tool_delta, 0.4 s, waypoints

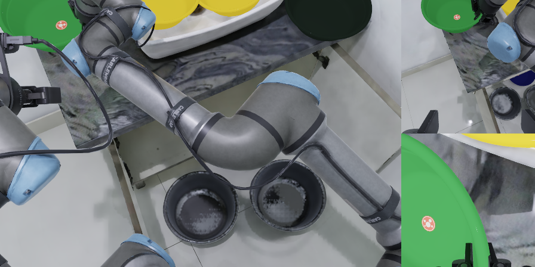R -307 1041 787, -27 94 22, 70 35 -63, 16. L -311 730 402, -3 87 48, 100 -1 7, 87. Camera 1160, 0 91 41, 100 0 0

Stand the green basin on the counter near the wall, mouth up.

R501503503500500500484
